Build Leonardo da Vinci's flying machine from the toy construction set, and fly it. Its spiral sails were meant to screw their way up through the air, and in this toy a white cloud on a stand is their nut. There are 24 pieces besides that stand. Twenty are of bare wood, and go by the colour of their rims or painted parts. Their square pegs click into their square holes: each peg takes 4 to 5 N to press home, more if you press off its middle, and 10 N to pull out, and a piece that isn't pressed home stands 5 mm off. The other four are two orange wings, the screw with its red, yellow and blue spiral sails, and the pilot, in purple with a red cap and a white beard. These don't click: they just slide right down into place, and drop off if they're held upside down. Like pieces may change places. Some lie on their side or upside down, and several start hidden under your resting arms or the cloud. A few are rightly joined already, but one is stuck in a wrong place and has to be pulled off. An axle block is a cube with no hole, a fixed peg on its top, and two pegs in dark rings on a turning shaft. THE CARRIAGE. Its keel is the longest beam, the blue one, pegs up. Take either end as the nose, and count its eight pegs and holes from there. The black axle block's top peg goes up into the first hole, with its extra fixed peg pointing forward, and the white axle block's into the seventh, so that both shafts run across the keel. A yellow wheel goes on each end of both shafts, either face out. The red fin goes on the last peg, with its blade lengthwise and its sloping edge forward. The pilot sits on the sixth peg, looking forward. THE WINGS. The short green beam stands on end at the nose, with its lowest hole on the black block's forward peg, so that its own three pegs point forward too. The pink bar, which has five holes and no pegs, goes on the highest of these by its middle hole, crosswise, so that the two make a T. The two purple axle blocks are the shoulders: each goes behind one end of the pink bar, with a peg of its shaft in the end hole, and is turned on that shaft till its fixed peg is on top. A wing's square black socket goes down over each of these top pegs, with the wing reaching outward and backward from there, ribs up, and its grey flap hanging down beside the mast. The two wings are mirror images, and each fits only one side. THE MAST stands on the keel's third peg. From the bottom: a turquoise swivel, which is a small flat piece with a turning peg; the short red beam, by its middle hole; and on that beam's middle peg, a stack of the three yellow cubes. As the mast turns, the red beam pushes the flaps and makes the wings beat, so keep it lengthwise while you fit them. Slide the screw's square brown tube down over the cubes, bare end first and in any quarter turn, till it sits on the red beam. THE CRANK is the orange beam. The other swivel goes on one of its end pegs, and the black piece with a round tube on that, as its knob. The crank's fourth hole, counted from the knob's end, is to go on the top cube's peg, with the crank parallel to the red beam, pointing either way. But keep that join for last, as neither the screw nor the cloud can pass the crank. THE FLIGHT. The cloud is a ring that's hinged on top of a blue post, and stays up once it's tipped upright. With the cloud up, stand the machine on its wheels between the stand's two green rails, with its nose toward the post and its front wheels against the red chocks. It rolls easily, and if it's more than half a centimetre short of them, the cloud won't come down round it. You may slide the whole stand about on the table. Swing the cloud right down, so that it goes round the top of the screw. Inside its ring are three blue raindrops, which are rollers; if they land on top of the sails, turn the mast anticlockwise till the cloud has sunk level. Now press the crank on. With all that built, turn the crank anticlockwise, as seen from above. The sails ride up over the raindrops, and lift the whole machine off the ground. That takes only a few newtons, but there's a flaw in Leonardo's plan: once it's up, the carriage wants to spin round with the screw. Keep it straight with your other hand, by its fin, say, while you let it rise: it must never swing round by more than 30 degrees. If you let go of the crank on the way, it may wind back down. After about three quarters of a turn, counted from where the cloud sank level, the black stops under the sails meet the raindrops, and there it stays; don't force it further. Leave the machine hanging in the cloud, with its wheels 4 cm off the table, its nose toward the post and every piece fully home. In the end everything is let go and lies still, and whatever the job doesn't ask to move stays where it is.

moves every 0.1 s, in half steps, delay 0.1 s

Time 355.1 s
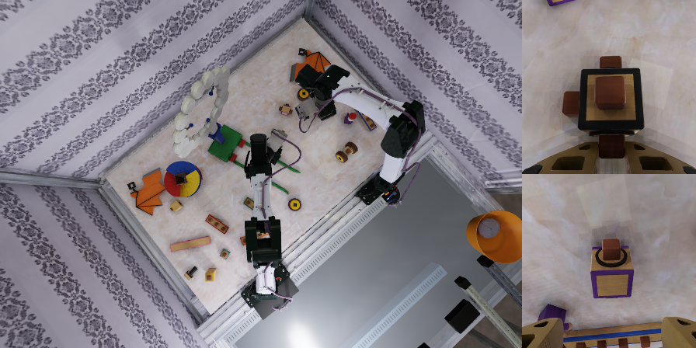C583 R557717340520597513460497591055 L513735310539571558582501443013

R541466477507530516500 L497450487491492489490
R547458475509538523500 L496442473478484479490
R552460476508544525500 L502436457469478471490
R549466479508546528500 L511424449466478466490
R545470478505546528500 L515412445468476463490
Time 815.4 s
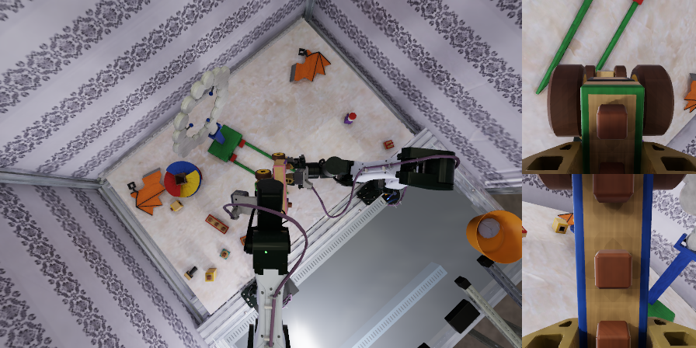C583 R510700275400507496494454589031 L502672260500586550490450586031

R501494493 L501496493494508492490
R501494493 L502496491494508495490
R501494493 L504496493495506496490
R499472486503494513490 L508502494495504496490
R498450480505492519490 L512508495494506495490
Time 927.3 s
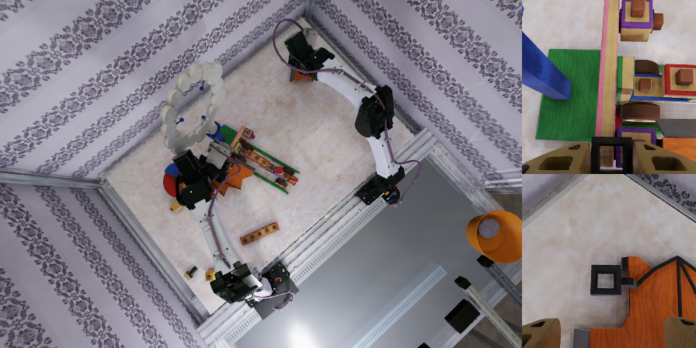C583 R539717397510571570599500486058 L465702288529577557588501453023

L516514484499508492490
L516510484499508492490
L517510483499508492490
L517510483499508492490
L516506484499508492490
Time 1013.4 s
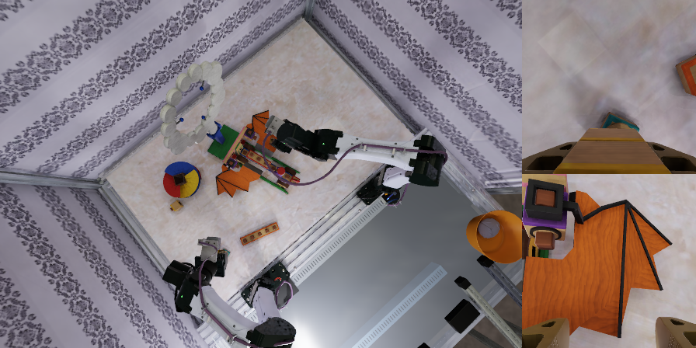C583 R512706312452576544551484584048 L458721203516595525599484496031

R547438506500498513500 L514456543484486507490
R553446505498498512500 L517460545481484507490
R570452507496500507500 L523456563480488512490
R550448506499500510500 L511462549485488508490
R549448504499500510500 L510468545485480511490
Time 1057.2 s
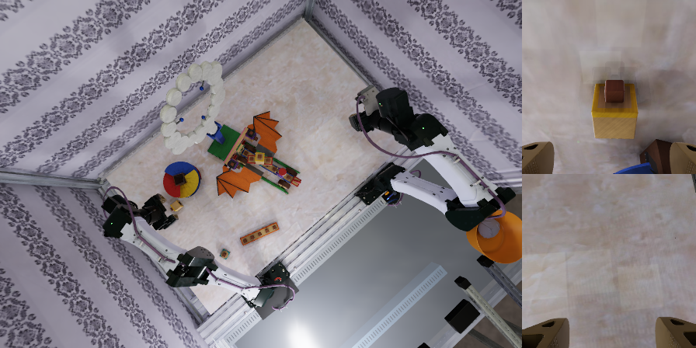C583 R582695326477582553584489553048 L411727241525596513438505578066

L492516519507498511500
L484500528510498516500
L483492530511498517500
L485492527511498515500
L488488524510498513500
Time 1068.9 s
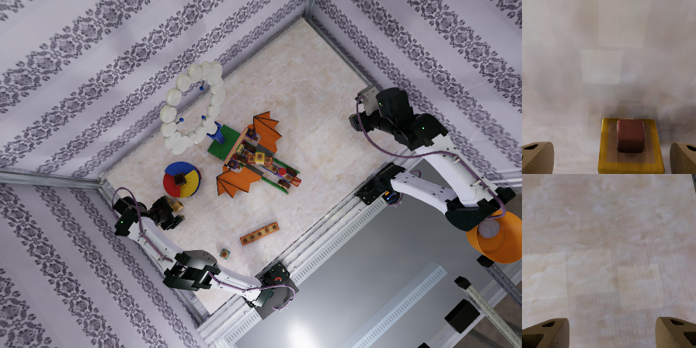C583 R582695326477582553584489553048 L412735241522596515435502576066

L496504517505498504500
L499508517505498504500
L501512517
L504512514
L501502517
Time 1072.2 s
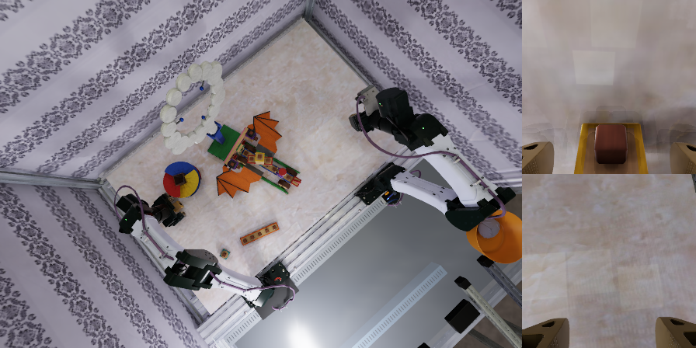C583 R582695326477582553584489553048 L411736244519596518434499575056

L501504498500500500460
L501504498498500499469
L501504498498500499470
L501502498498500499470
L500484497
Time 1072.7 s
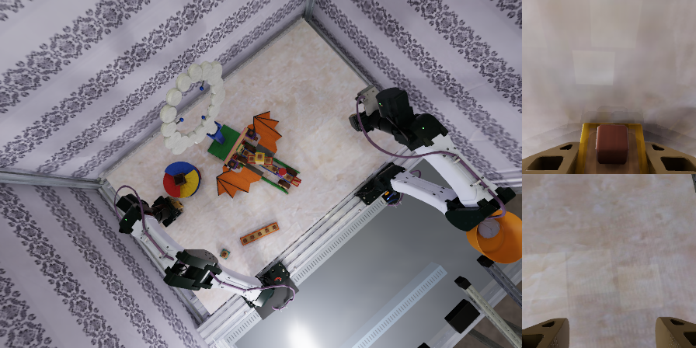C583 R582695326477582553584489553048 L411736244519596518434499575031

L498464496
L489430491508504512490
L480406483515508523490
L477386478520514532490
L463376482523520541490
L457378482522524545490
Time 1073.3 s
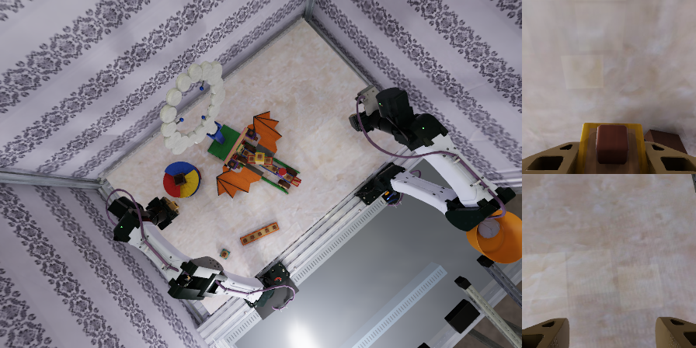C583 R582695326477582553584489553048 L411720243509596525437486577031

L459388484520526545490
L468392486515528544490
L471388491514530546490
L477382496513532547490
L479372503513534550490
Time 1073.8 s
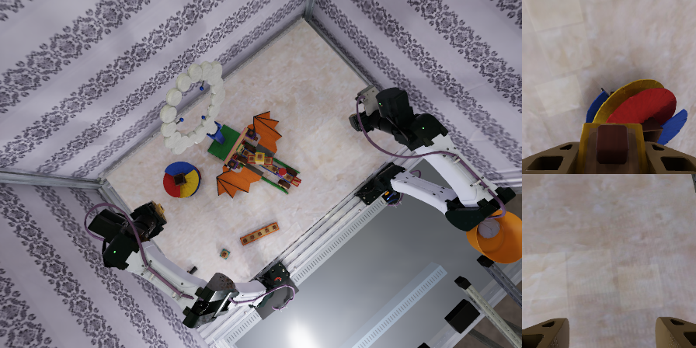C583 R582695326477582553584489553048 L408696242490592537455463581031

L485362508513534553490
L494360510512534554490
L510366513509536552490
L519370518507538550490
L532380527506540549490
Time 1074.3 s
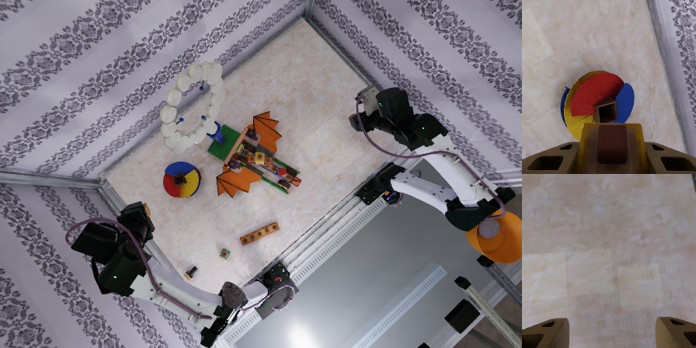C583 R582695326477582553584489553048 L409668244472581551486444582031

L541388529504540548490
L551400532504540545490
L554404535505540546490
L557420538504540545490
L556428539505538544490
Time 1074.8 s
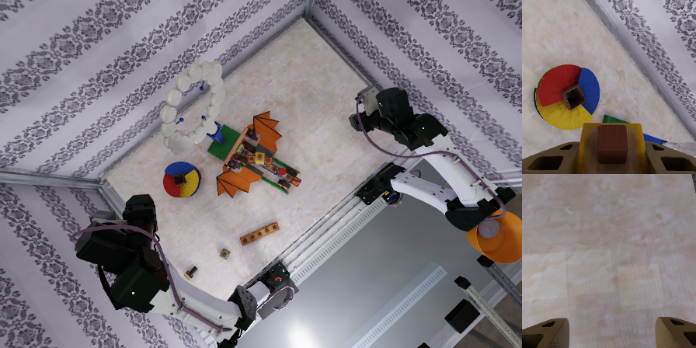C583 R582695326477582553584489553048 L422650251468572562518441579031

L535448532505530538490
L532462537506530536490
L534472544508530538490
L524474543509526536490
L531470550512530539490
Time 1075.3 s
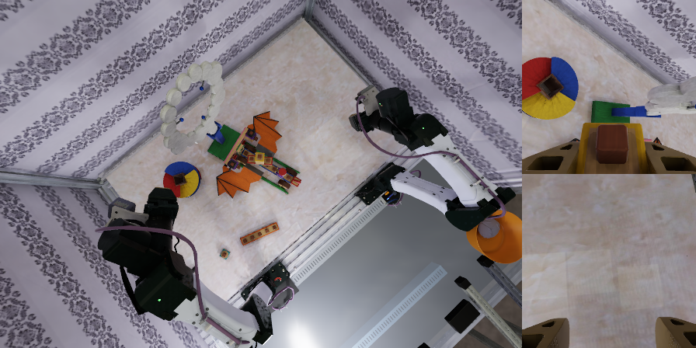C583 R582695326477582553584489553048 L435645255472568568539443573031

L534466552517530543490
L525470547515526538490
L532476553518528541490
L532478555519528542490
L526484550518524538490
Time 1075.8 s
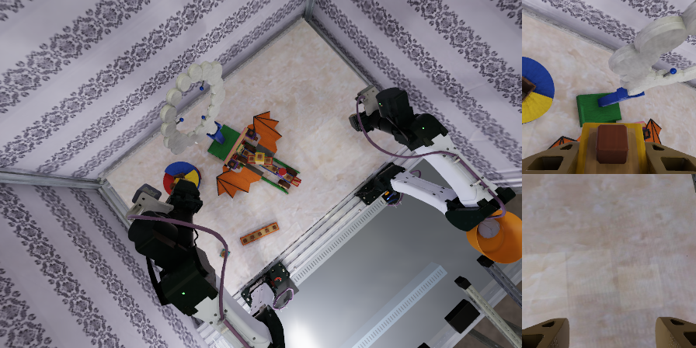C583 R582695326477582553584489553048 L449647262478562576560447560031

L530482554521526541490
L529484556524526543490
L526486550522524539490
L527488554523524541490
L529490556528524542490
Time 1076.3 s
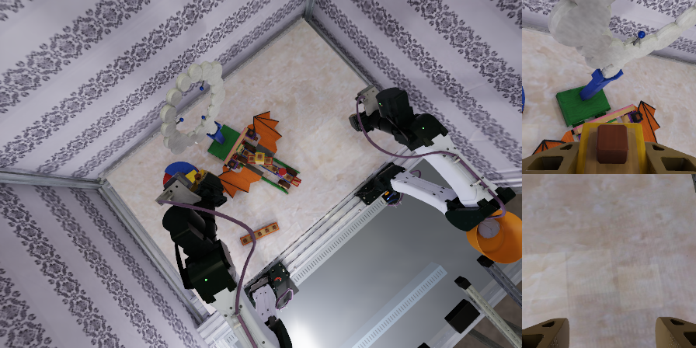C583 R582695326477582553584489553048 L460651267486556581575452546031

L529494553526522540490
L532496555528524542490
L531496557531524541490
L529496553529522540490
L532502553532520540490
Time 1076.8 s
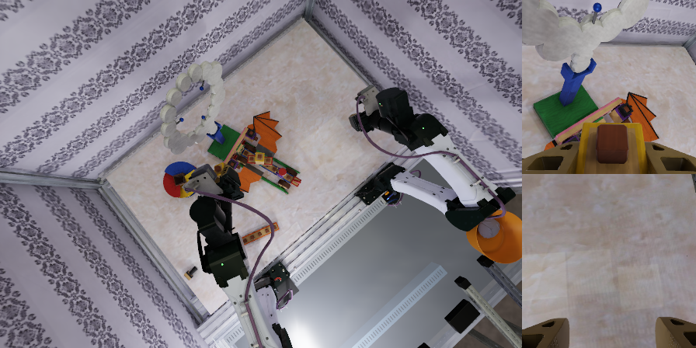C583 R582695326477582553584489553048 L471660273494550586587460529031

L533502554535520540490
L534504552535520540490
L530504554535520540490
L530504554538518539490
L532514555538518539490
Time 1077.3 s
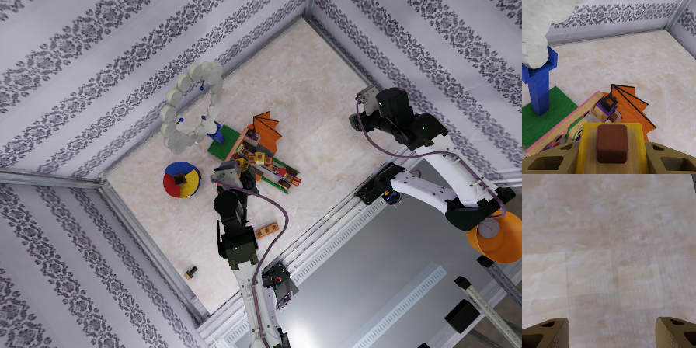C583 R582695326477582553584489553048 L483671279504542591596472509031

L517502545533512533490
L514508548531510531490
L514518551530510533490
L522536552525510532490
L511530543521506525490
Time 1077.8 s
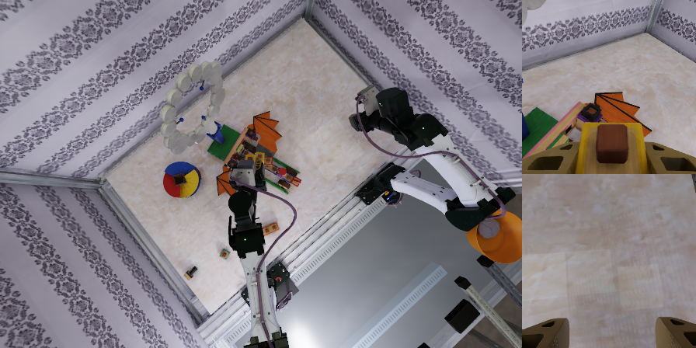C583 R582695326477582553584489553048 L491677283510534593598483496031

L503518539522504524490
L500506537523502522490
L503512537520504522490
L501514533516502518490
L495514527514500517490
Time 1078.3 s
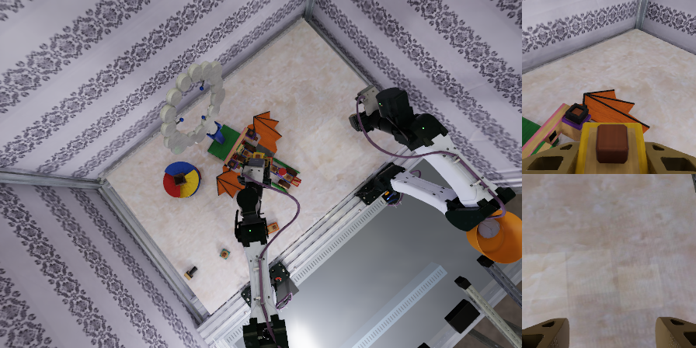C583 R582695326477582553584489553048 L496684286514531594599490489031

L492512525514498514490
L492514525514498514490
L492518525513498513490
L492514522511496512490
L490512521511496512490
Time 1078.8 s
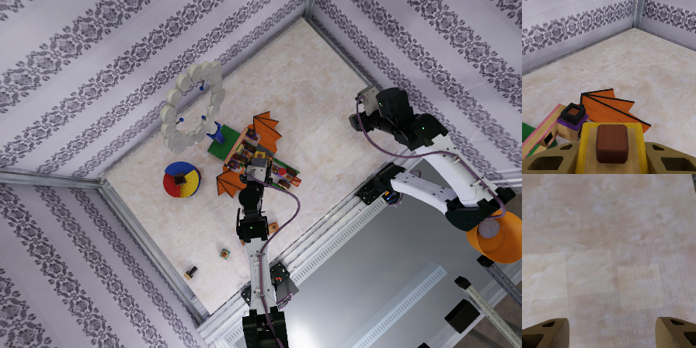C583 R582695326477582553584489553048 L497687287515530594599493487031

L488512521511496512490
L488512521509496511490
L486512520509496511490
L486506520509494511490
L486504520509494511490
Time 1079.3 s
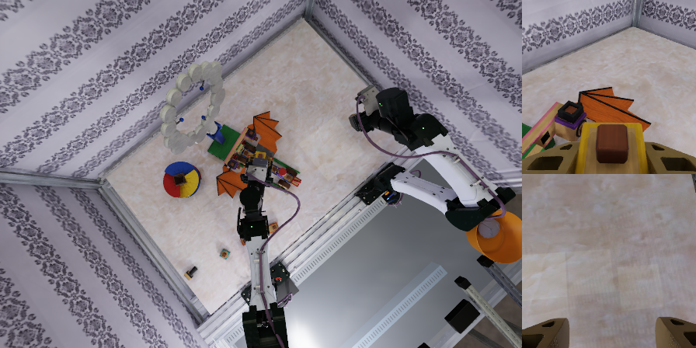C583 R582695326477582553584489553048 L497688288515529594599494486031

L487504518509494511490
L487506518508494509490
L485506518508494509490
L485506518508494509490
L485506518508494509490
L485506518508494509490
L485506518508494509490
L487502515508496509490
L489494509508496506490
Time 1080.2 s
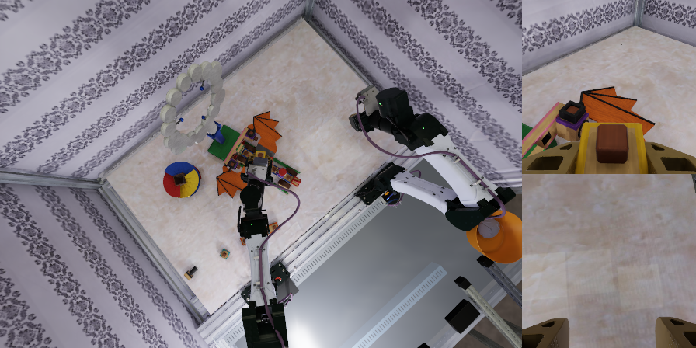C583 R582695326477582553584489553048 L497691289513529595599496487031

L492486506509498505490
L493488505507498504490
L495490503506498502490
L496494502
L496494502
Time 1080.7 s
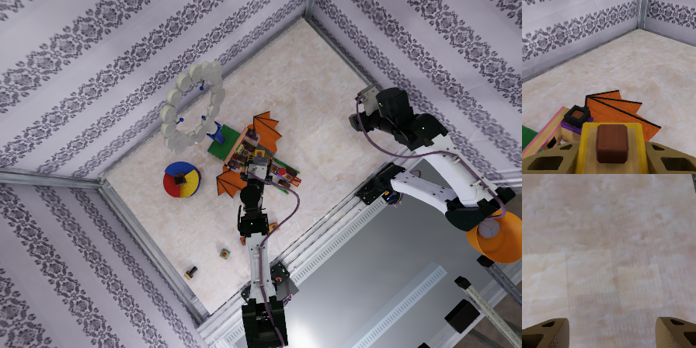C583 R582695326477582553584489553048 L496690290512527595599498488031

L496494502
L497494503
L497494503
L497494503
L497494503
L497494503
L497496503
L499496502
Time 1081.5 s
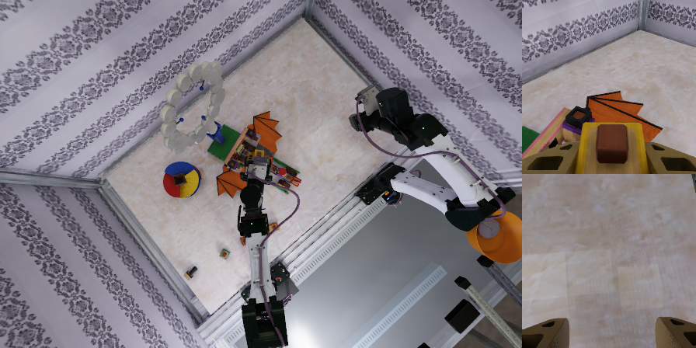C583 R582695326477582553584489553048 L496689290512527596599498488031

hold
L499502504
L500508506
L500510506
L502512507
L502510507
L502504507
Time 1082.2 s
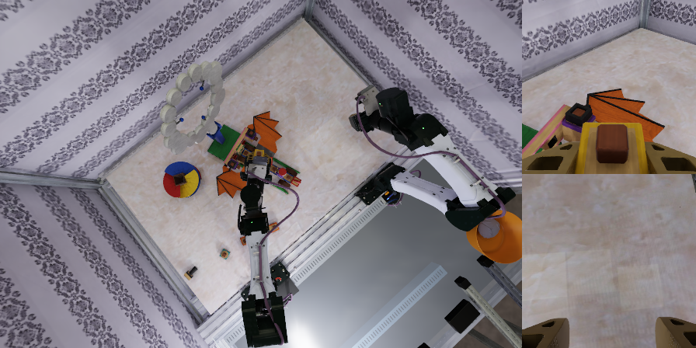C583 R582695326477582553584489553048 L496692291512527596599499488031

L502502504
L502496504
L502498501
hold
hold
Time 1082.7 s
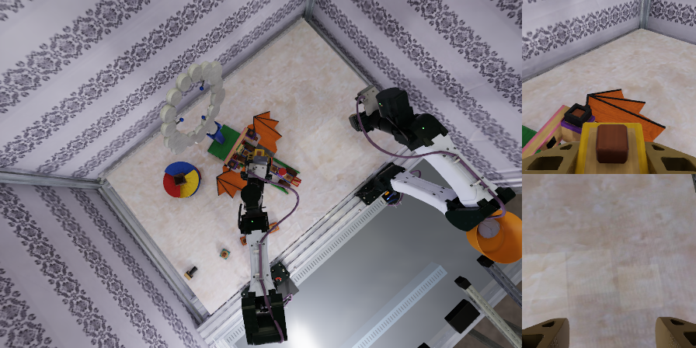C583 R582695326477582553584489553048 L496692291512526596599499488031

hold
hold
hold
hold
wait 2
L500504500
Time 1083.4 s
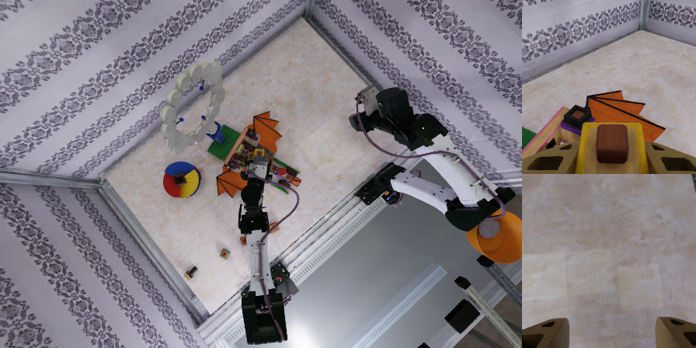C583 R582695326477582553584489553048 L496692291512526596599499488031

L499510502497500500490
L499514502
L499516502496500499490
L498524499491500498490
L500528497488500498490
L500532494488500498490
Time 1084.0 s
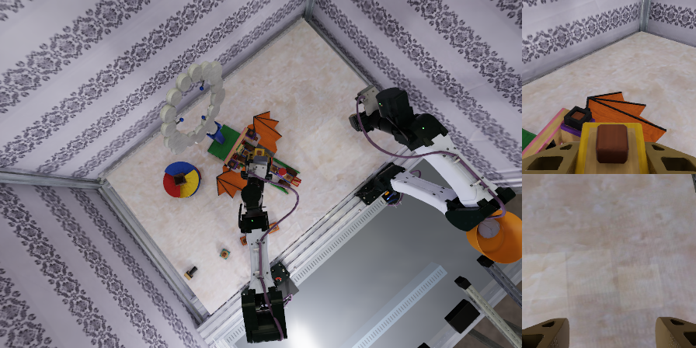C583 R582695326477582553584489553048 L496692291512525596599499488031

L500534494486500498490
L500534494486500498490
L500534494486500498490
L500534494486500498490
L500534494486500498490
L500532494486500498490
L500532494487500500490
L500532494488500498490
L500532494488500498490
L500532494487500500490
L500532494487500500490
L500532494487500500490
L500532494488500498490
L500532494488500498490
L502532494487500497490
L504534493487502497490
L508534494487504497490
L514532493487506497490
L509536492484504497490
L505540491484502497490
L509538492484504497490
L514534493487506497490
L506536492487502497490
L501536493486500498490
L499538492486498498490
L498534493486498498490
L500532494488500498490
L500532494488500498490
L500532494488500498490
L500532494488500498490
L500532494488500498490
L500532494488500498490
L500532494488500498490
L500532494488500498490
L500532494488500498490
L501516496491500498490
L503502497496500499490
L503494500497500500490
L503486500500500500490
L506490500499502502490
L508494499496502502490
L510498498
L510502498493502502490
L508502496493502502490
L508502496493502502490
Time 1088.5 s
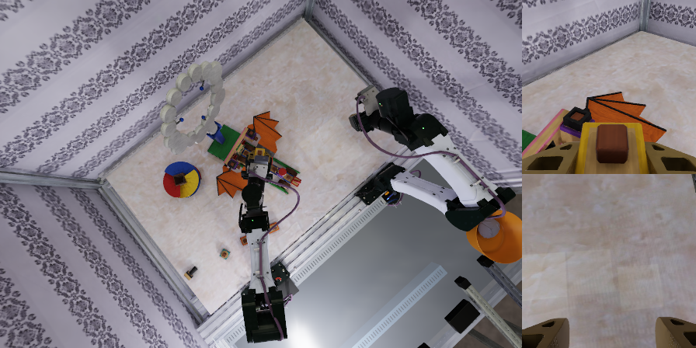C583 R582695326477582553584489553048 L496692292511525596599501488031

L507502495494502500490
L507502495494502500490
L507502495493502499490
L507502495493502499490
L507502495493502499490
L507502495
L507502495
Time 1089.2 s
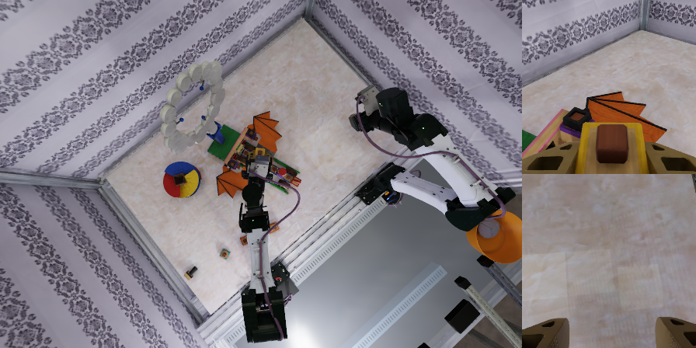C583 R582695326477582553584489553048 L496692292511525596599501488031

L507502495
L504502495
L504500495
hold
hold
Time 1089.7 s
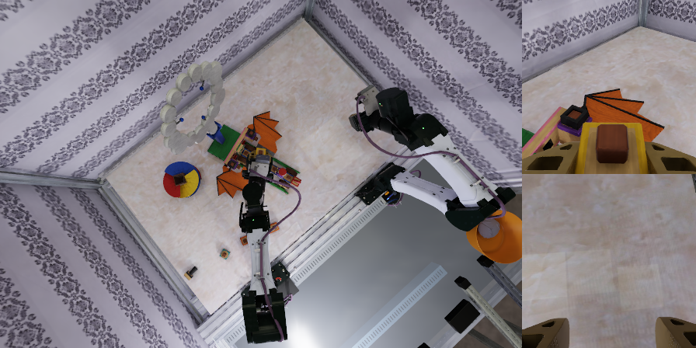C583 R582695326477582553584489553048 L497692292512527595599501487031

hold
hold
hold
hold
hold
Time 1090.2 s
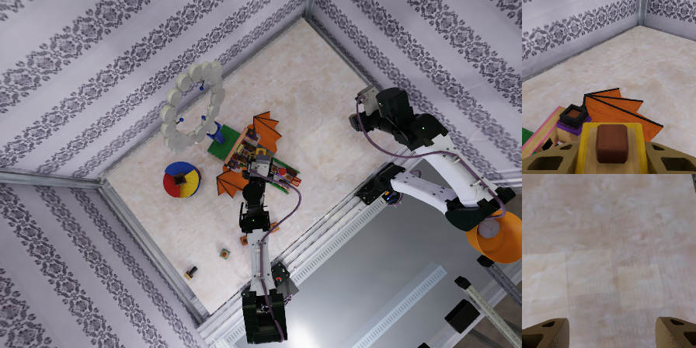C583 R582695326477582553584489553048 L497692291512528595599501487031

hold
L494500498503498500490
L487500497
L485502496
L485502496
L490502497
L488502495
L488502495
L490502497
L490502497
L490502497
L488502495
L490502497
L490502497
L490502497
L490502497
L490502497
L491502495
L493502496
L494502498
L496502499
L496502499
L496502499
L496502499
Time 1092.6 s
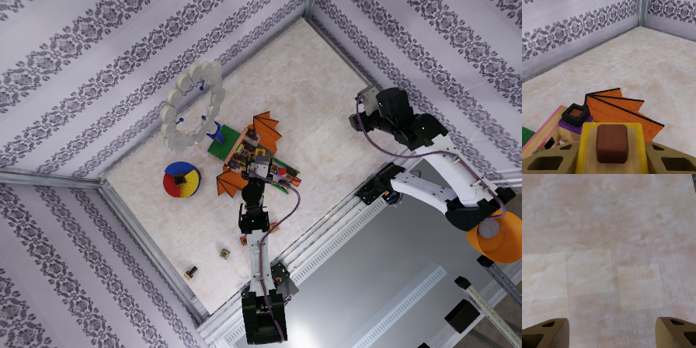C583 R582695326477582553584489553048 L497692291512527595599501487031

L496502499
L496502499
L497502500
hold
hold
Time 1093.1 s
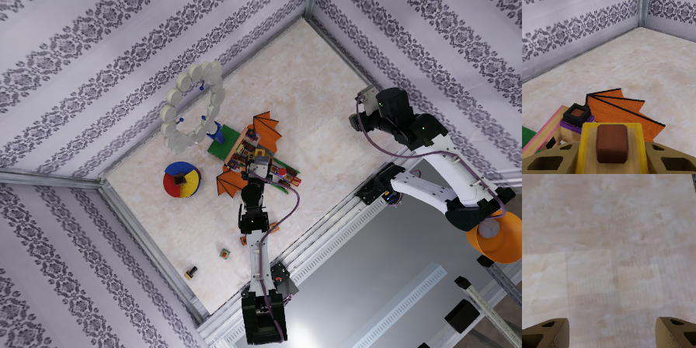C583 R582695326477582553584489553048 L496692291512527596599501487031

hold
L499506502
L499508502
L499514502496500499490
L499518502
L500524500493500499490
L498530499490500499490
L498532499490500499490
L500534497488500498490
L500534497488500498490
L500534497488500498490
L500534497488500498490
L500534497488500498490
L500532497490500499490
L500530500490500499490
L498530499490500499490
L500530500490500499490
L500516500493500499490
L500502500496500499490
L500494500498500499490
L500486500
L498490496
L499494492
L499494492
L501494493
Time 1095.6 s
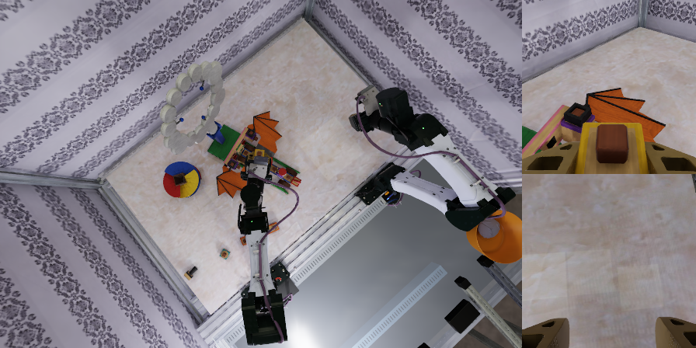C583 R582695326477582553584489553048 L496692291512527596599500487031

L501494493
L501494493
L501494496
L501494496
L501494496
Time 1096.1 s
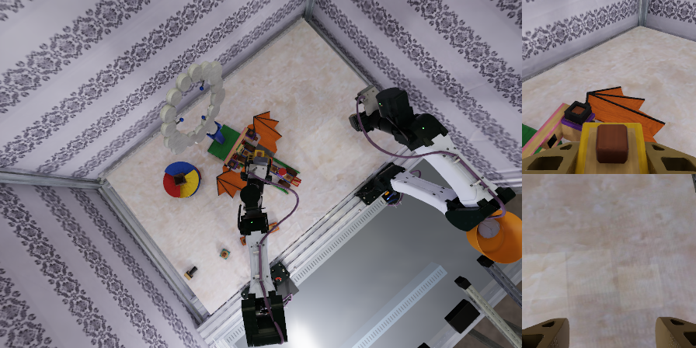C583 R582695326477582553584489553048 L496692290512527595599500487031

L501494496
L501494496
L500494497
L501494498
L501494498
L503494500
L503496500
L502494501
L502494501
L502494501
L502494501
L502494501
L502494501
L502496501
L502496501
L502494501
L502494501
L503490500
L504486501
L508488499503500497490
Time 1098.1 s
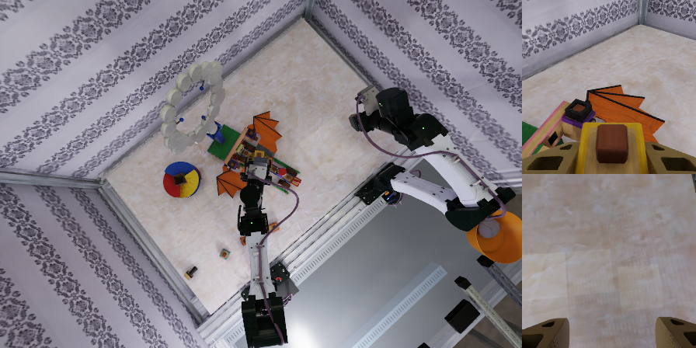C583 R582695326477582553584489553048 L496692289512528595599500487031

L514490502
L514490502
L512490502
L510492501
L510492501
L510492501
L512492502
L512492502
L512492502
L512492502
L510492501
L510492501
L510492501
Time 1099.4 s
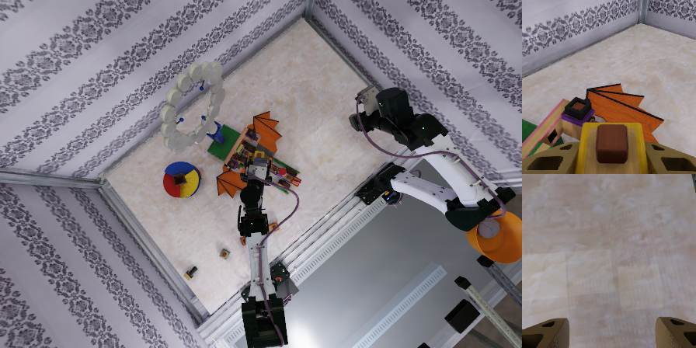C583 R582695326477582553584489553048 L496692289512529595599499488031

L509492502
L509492502
L509492502
L509492502
L509492502
L509492502
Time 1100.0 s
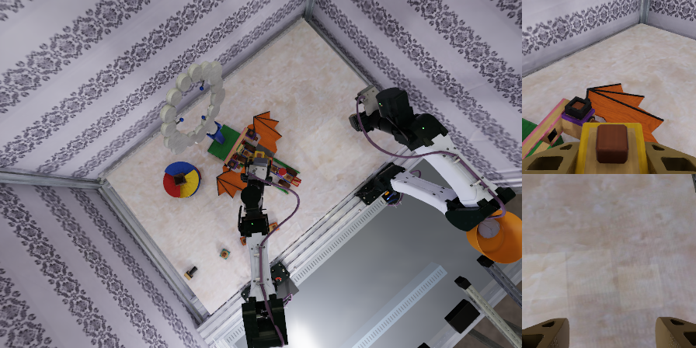C583 R582695326477582553584489553048 L496692289511529595599499489031

L509492502
L506494502
L503494503
L502494501
L502494501
L500494503
L500494503
L500494503
L500494503
L500494503
L500494503
L500494503
L502494501
L502494501
L500494503
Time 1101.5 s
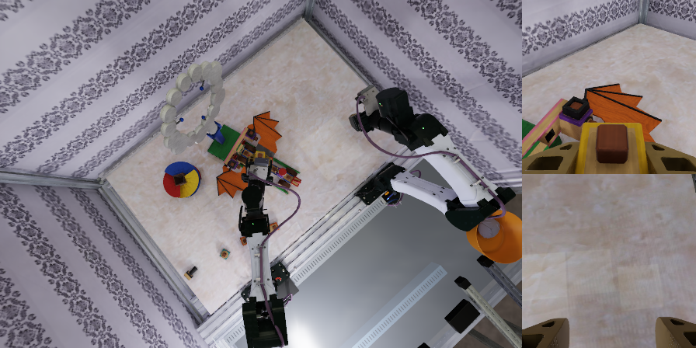C583 R582695326477582553584489553048 L497692289512529595599499488031

L500494503
L500494503
L500494503
L500494503
L500494503
L500494503
L500494503
L500494503
L502490501
L503484503
L496486505
L491490505
L491490505
L493490505
L495488506
L495490506
L496490505
L496488505
L496490505
L495490506
L495490506
L495488506
L495488506
L496490505
L495490506
L495490506
L495488506
L496490505
L496490505
L495490506
L495490506
L495490506
L495488506
L496490505
L495490506
L495490506
L495490506
L495490506
L495490506
L493490505
L495490506
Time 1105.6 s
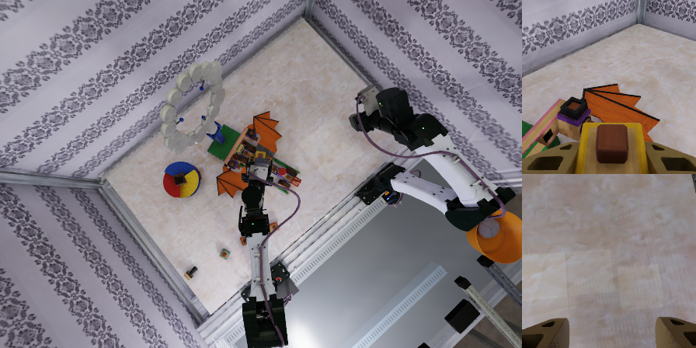C583 R582695326477582553584489553048 L497692289513529595599498487031

L495490506
L495490506
L495490506
L493490505
L493490505
L495490503
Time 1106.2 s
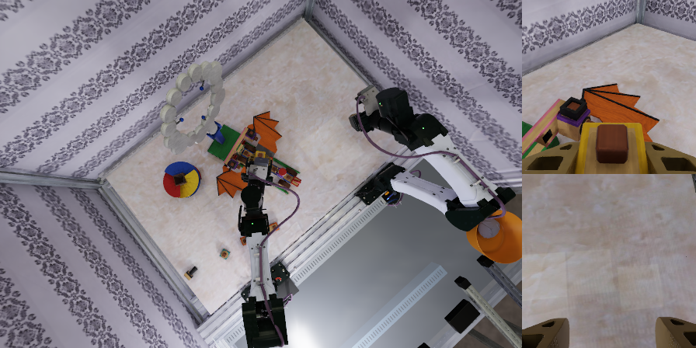C583 R582695326477582553584489553048 L497692289513529595599498487031

L495490503
L495490503
L495490503
L495490503
L496490505
L496490505
L497490503
L497490503
L497490503
L499486502
L499480502
L497484503
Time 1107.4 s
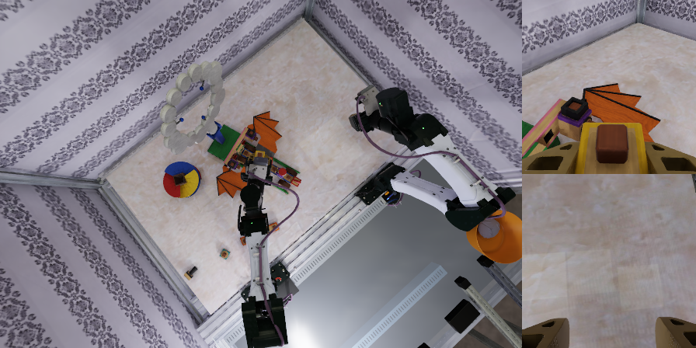C583 R582695326477582553584489553048 L496692289513529595599498487031

L497488503
L497488503
L497488503
L497488503
L497488503
L497488503
L497488503
L497488503
L497488503
L500488503
L500488503
L500488503
L500488503
L500488503
L500488503
L500488503
L500488503
L500490503
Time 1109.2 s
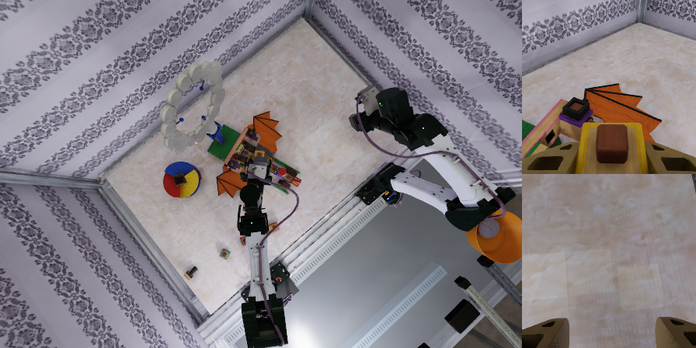C583 R582695326477582553584489553048 L496692290513529595599498487031

L500492503
L500496500
hold
hold
hold
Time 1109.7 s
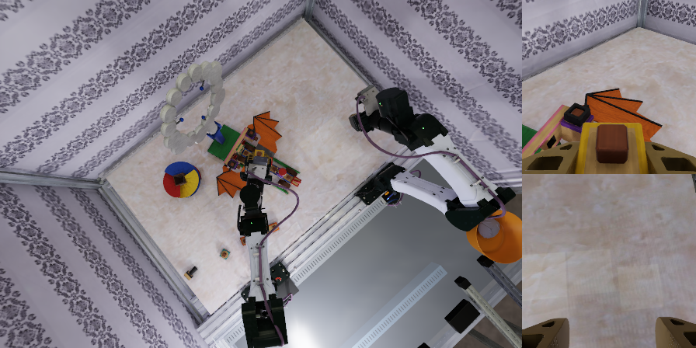C583 R582695326477582553584489553048 L496691290513528595599498487031

hold
L500506500
L499512502497500500490
L500516500496500499490
L500524500493500499490
L500528500491500498490
L500530497490500499490
L500528497490500499490
L500528497490500499490
L501526496491500498490
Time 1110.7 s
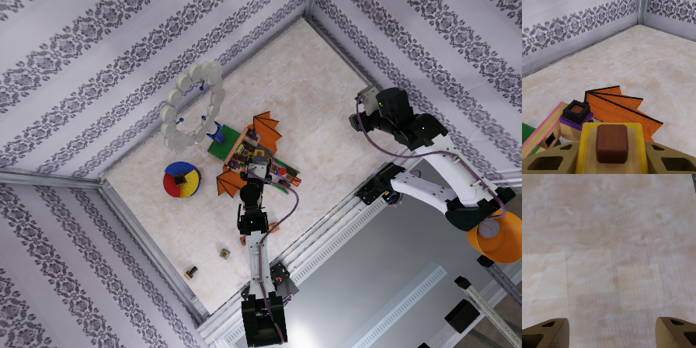C583 R582695326477582553584489553048 L496692290513529595599498487031

L498526496491500498490
L500524494491500498490
L501524496491500498490
L500524494491500498490
L500524494491500498490
L500524494491500498490
L500524494491500498490
L500524494491500498490
L501524496491500498490
L501524496491500498490
L501524496491500498490
L500524494493500499490
L498524496493500499490
L498524496491500498490
L501522496493500499490
L500522494493500499490
L500516494493500499490
L500512494
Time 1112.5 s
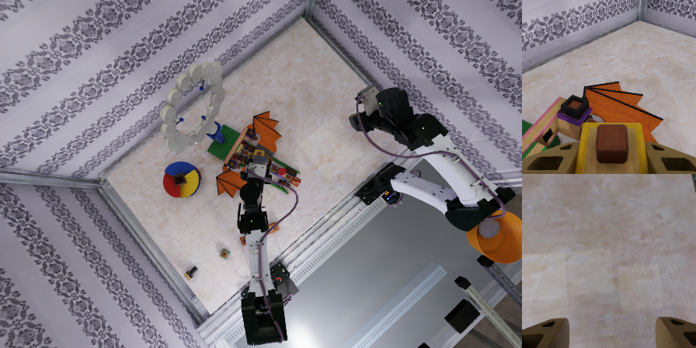C583 R582695326477582553584489553048 L496694290513530595599498487031

L500512494
L500512494
L500512494
L500512494
L500512494
L500512494
L500542487487498500490
L501570480480498502490
L502586476477498502490
L503596471473498501490
L503606469470498501490
L504606470470498501490
L503604471470498501490
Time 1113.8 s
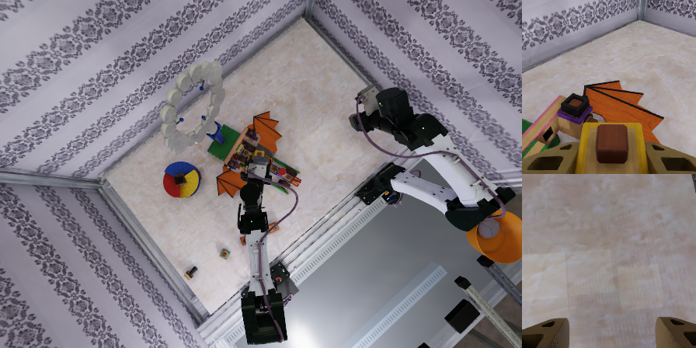C583 R582695326477582553584489553048 L496694290513530595599498487031

L503602471470498501490
L503602471469498500490
L503596471470498501490
L502590473472498500490
L502566478480498502490
